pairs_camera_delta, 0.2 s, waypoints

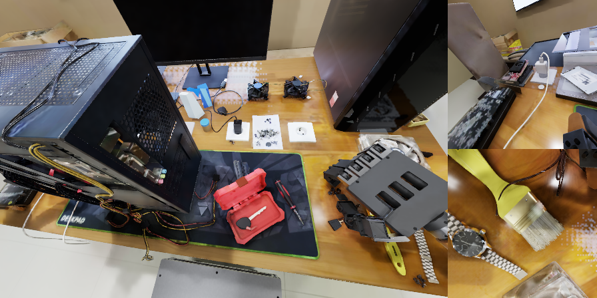R 324 111 456, 13 35 93, 2 94 -35, 23, tips -98 -81 142, -91 -107 144, -61 -115 141, -37 -90 42, -19 -109 35. L -510 -16 543, -32 -11 94, 57 -82 10, 97, tips -95 63 158, -137 165 150, -113 186 147, -37 90 43, -19 109 34. Camera 499, -12 -52 -84

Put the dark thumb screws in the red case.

R: position x=-1 y=-4 z=-6 rotation rx=+0.0 ry=+0.0 rz=+0.0 grip=-1 thumb thumb_x=-1 thumb_y=-1 thumb_z=-1 ring ring_x=+0 ring_y=+0 ring_z=+0 little little_x=+0 little_y=+0 little_z=+0 | L: grip=-1 thumb thumb_x=+1 thumb_y=+1 thumb_z=-1 index index_x=+0 index_y=+0 index_z=+0 middle middle_x=+0 middle_y=+0 middle_z=+0 ring ring_x=+0 ring_y=+0 ring_z=+0 little little_x=+0 little_y=+0 little_z=+0
